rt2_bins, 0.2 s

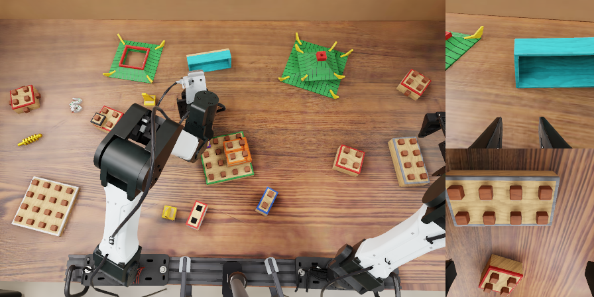R 262 -456 126, -5 15 -99, -99 -9 4, 94. L 487 112 38, 92 18 -35, 19 -98 -1, 26. Camera -7 14 837, 36 2 -93, 2 -100 -1

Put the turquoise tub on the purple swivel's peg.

0 129 128 123 129 129 128 0 128 128 128 128 128 128 186
